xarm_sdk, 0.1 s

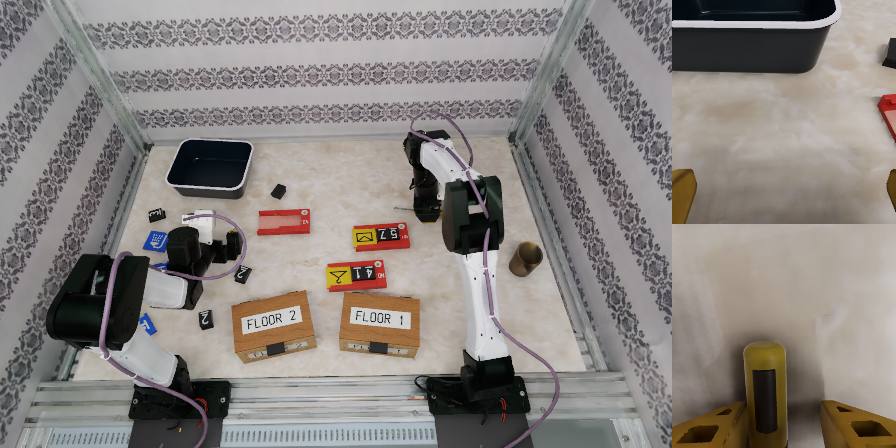R 454 -269 13, -6 -21 -97, -99 17 3, 32. L 380 281 57, 90 -4 -44, -5 -100 -1, 93. Camera -167 -41 893, 56 2 -83, -1 -100 -3
right.set_servo_cartesian([454.0, -269.2, 13.4, 178.3, -12.8, -99.2])
right.set_gripper_position(297)
left.set_servo_cartesian([380.1, 280.7, 56.7, -178.6, -63.7, -4.3])
left.set_gripper_position(850)

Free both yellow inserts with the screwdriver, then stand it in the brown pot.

right.set_servo_cartesian([458.8, -265.5, 51.3, 179.2, -9.2, -92.3])
right.set_gripper_position(307)
left.set_servo_cartesian([380.2, 280.7, 56.8, -178.6, -63.7, -4.3])
